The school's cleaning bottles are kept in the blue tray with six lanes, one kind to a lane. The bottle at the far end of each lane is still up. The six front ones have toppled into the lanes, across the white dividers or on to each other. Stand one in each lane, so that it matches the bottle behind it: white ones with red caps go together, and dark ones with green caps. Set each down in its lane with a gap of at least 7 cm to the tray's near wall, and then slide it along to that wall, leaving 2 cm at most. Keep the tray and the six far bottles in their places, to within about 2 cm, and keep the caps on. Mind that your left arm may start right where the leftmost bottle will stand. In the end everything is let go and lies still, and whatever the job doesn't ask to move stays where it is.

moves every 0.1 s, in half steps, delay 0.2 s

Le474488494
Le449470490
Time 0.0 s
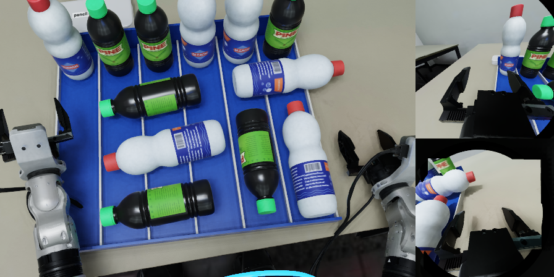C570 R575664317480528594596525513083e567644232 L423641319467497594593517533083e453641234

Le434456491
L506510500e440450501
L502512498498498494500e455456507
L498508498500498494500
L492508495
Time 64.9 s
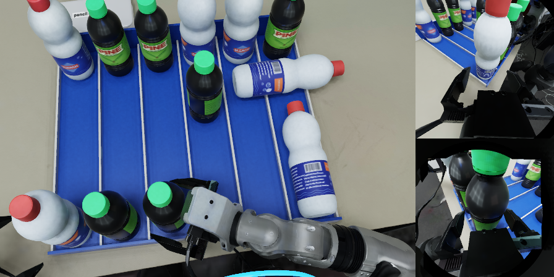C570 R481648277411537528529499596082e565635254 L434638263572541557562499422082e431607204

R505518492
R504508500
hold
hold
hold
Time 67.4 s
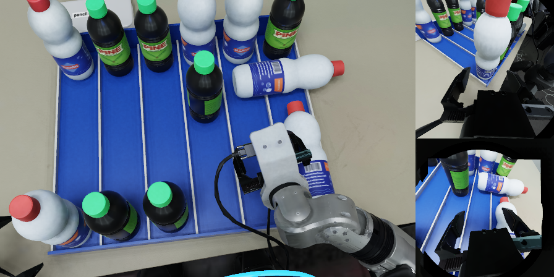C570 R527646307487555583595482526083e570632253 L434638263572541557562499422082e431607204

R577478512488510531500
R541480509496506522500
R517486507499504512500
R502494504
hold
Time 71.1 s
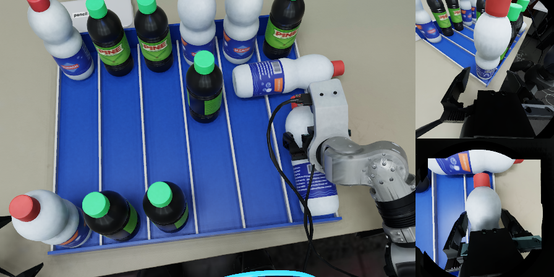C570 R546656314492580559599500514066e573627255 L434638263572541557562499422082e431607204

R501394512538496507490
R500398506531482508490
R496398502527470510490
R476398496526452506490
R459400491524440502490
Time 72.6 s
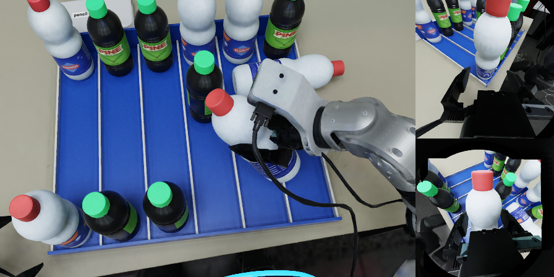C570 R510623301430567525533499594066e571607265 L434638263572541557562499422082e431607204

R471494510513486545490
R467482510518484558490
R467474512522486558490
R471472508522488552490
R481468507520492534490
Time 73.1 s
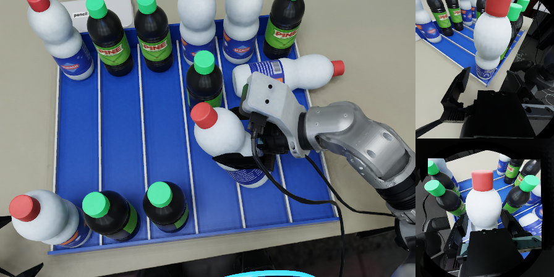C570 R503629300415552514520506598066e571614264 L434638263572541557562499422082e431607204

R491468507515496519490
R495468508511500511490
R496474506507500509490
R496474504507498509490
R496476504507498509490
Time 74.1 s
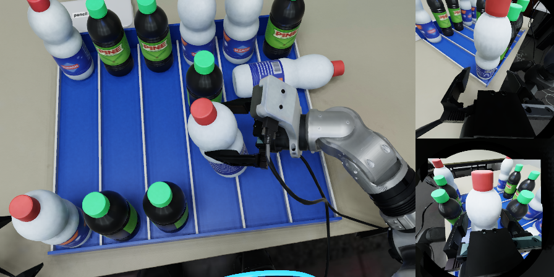C570 R500625301407534514515500599066e572621261 L434638263572541557562499422082e431607204

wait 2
R500500500503506514490
R502500500506512531490
R500510498509516539490
R496514498513516541490
R496522500512510525490
R498530500509504513490
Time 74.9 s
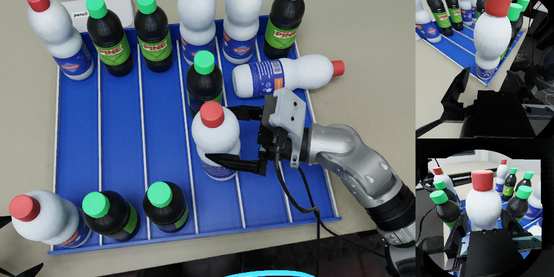C570 R501628301404515523523503597066e572627256 L434638263572541557562499422082e431607204

R498530500
R494534494
R495524492
R495516492
R495512486
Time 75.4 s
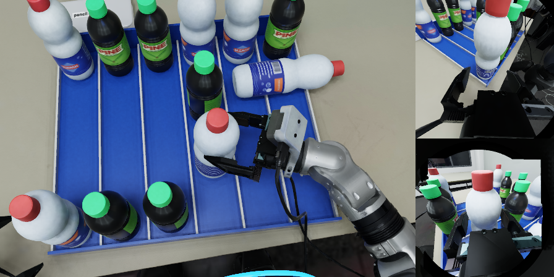C570 R501632302404509526527501596066e571633252 L434638263572541557562499422082e431607204

R496512480
R499512462
R500510448
R501510436496498496490
R501510428494496498490
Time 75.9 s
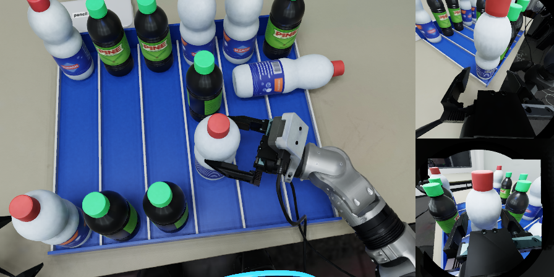C570 R502632300404507527527499596066e572634249 L434638263572541557562499422082e431607204

R502510424494496498490
R502510424494496498490
R499510428496496498490
R499508434
R498510448
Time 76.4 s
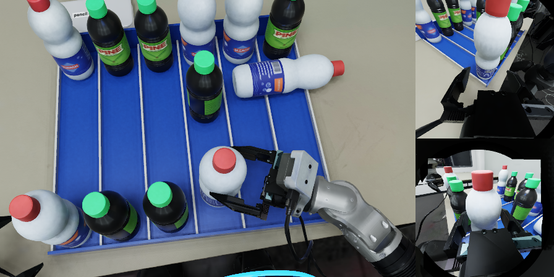C570 R504632287404508527527499596066e578633240 L434638263572541557562499422082e431607204

R499510462
R498510476
R497510482
R495508486494498498518
R497506488494498500518
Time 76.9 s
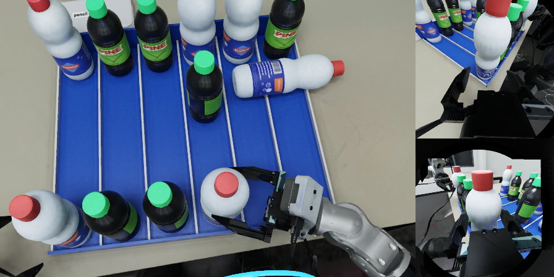C570 R504632280404508526526498596066e580632235 L434638263572541557562499422082e431607204

R497512488492498497513
R499524488490498495500
R499524488490498493500
R499524488490498493500
R499526488490500493500
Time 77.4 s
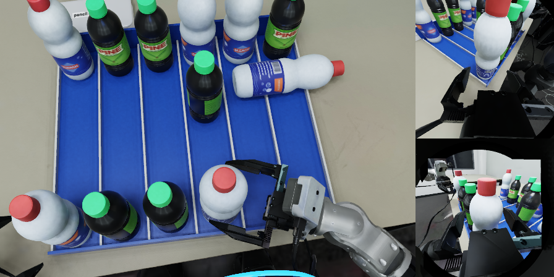C570 R504630280404505526526496596082e580632235 L434638263572541557562499422082e431607204

R499522488490498495500
R499514492494500496500
R498510494
R498506496
hold
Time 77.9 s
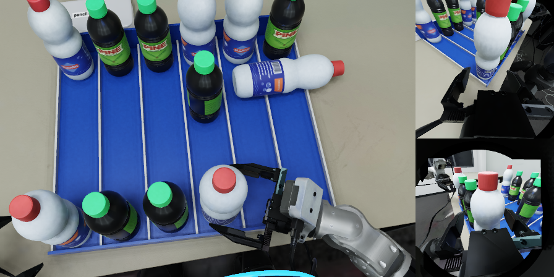C570 R504632279404508526526499596083e581632235 L434638263572541557562499422082e431607204

hold
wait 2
R516498501
R532494502
R554486498
R564476497
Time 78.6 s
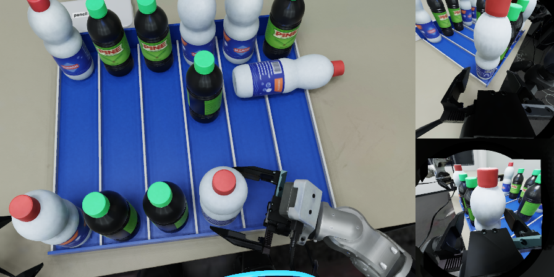C570 R505634278404510525526500597083e582631233 L434638263572541557562499422082e431607204

R573474510497516510500
R574474524491530513500
R567480543483548517500
R558486555479558516500
R548490560477564518500
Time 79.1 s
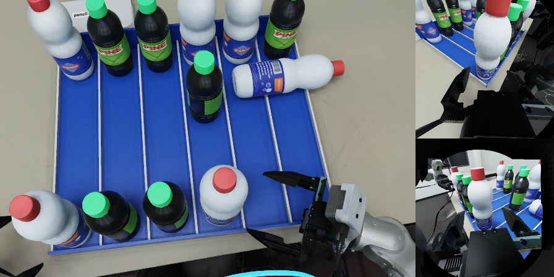C570 R521633279408510538538511592083e586624223 L434638263572541557562499422082e431607204

R544500557473564518500
R540506557472564520500
R538512557470564522500
R536516559470564524500
R534522557468562524500
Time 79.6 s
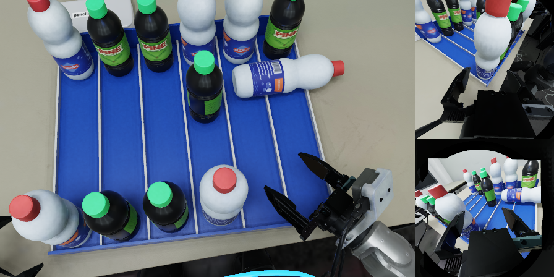C570 R530633291431509572570532563083e585626219 L434638263572541557562499422082e431607204

R532526559466560525500
R528528558464558527500
R525532562462556531500
R527536564460556531500
R527538564457552535500
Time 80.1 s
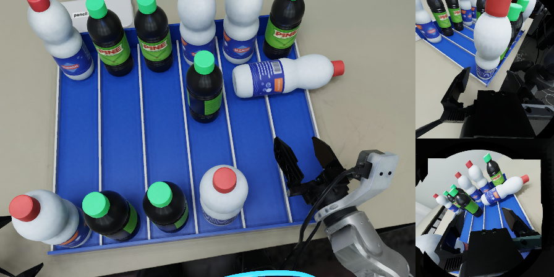C570 R536635304467516593580558518083e577637226 L434638263572541557562499422082e431607204

R527534564455550535500
R527534564453546539500
R525532566453544541500
R527532564450540544500
R527530564448536546500
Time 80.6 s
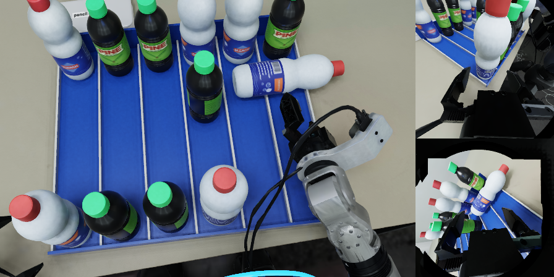C570 R540640318493539592559576472083e564643243 L434638263572541557562499422082e431607204

R526528558448528546500
R524528552450524548500
R519524540459518541500
R514520529465512535500e469464544
R505514514478506520500e474480524
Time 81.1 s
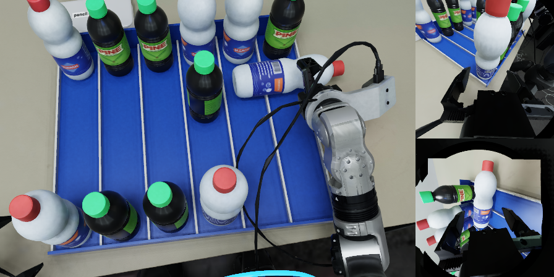C570 R545645332493569572520572433083e556636259 L434638263572541557562499422082e431607204

R502508506489502507500
R504500502
R498494502
R496492504
R496492504
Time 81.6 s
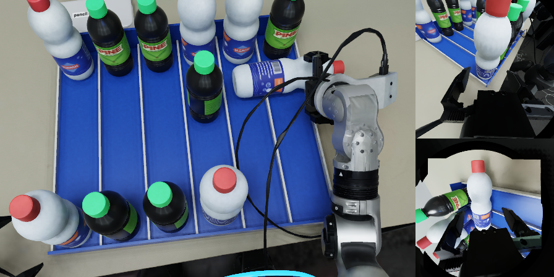C570 R546648333489575565511566426083e553632263 L434638263572541557562499422082e431607204

R496492504
R496496500
hold
hold
hold
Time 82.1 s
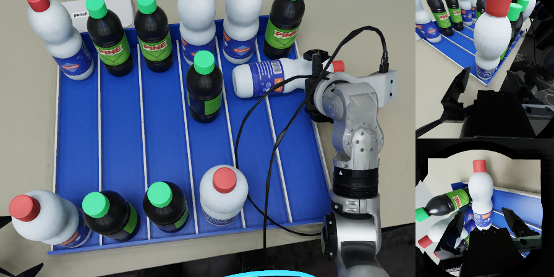C570 R546647334489575565511566426083e553632264 L434638263572541557562499422082e431607204

hold
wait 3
R501514514
R504528526
R501546538
R501552540
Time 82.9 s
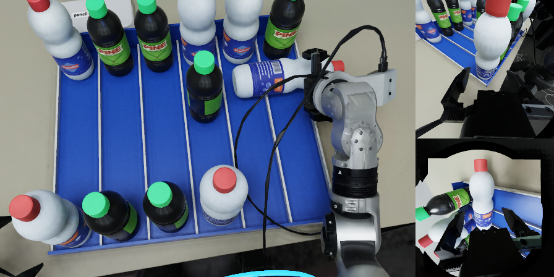C570 R545648335489574566511567427083e552631264 L434638263572541557562499422082e431607204

R501552538e478474522
R499550534e478468522
R502544524
R505534518
R503524510
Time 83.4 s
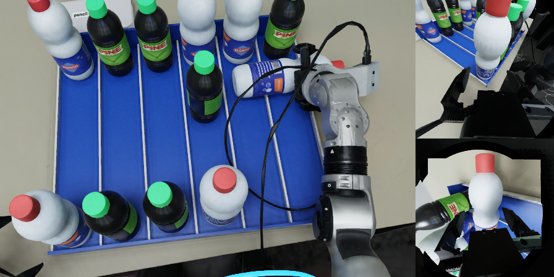C570 R544656344489574566512567427083e549626269 L434638263572541557562499422082e431607204

R502514506
R502508502500500502460
R504502502500500502460
R504498502502500500460
R502500500500500500460
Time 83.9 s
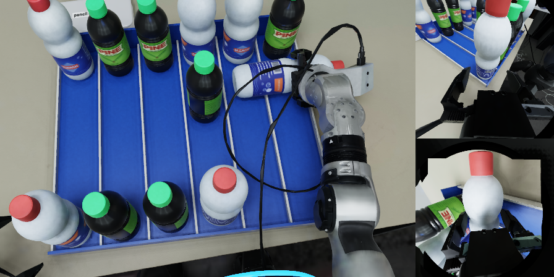C570 R544661346489575565512566426060e549621271 L434638263572541557562499422082e431607204

R502498500502502500460
R502498500500500500460
R502484498
R502470494
R504442494510494495490
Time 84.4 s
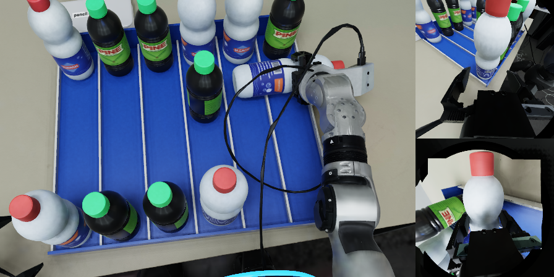C570 R544661345489575565512566426060e549622271 L434638263572541557562499422082e431607204

R502410502527486492490
R495396510547474484490
R491398511560464476490
R490420501562458473490
R484426497564456473490
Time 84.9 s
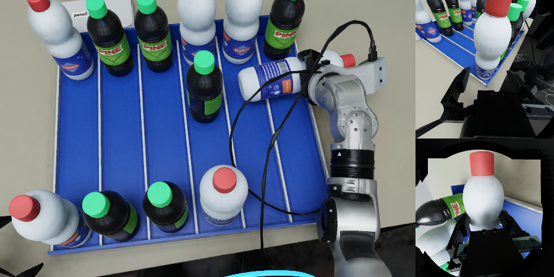C570 R547653343489570571524571434060e552628267 L434638263572541557562499422082e431607204

R471428490564452475490e527528466
R469430484564452477490e527522468
R466434477562452479490
R468436471562452479490
R463436465562450481490
